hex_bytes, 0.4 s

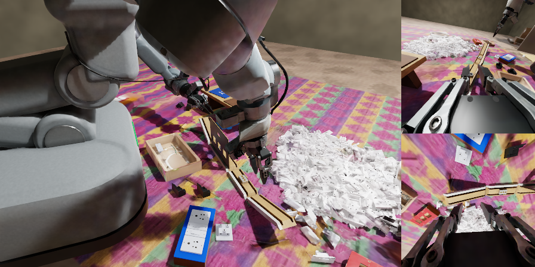R 168 490 585, 20 98 6, -32 0 95, 45. L 42 513 1033, 60 24 -77, -75 -18 -64, 20. Camera 663, 0 51 86, 100 0 0

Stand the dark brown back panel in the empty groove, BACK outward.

8008008008008008008CD8467E57DF95C973613CEB
